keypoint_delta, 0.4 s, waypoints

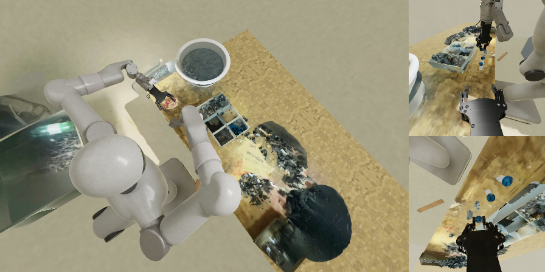R -17 983 290, 14 99 -4, 27 0 96, 20. L -199 976 483, 72 40 -56, -61 0 -79, 70. Camera 1046, 0 96 29, 100 0 0

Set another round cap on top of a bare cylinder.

R478510506500500505498500496 L501498500496504497502503503
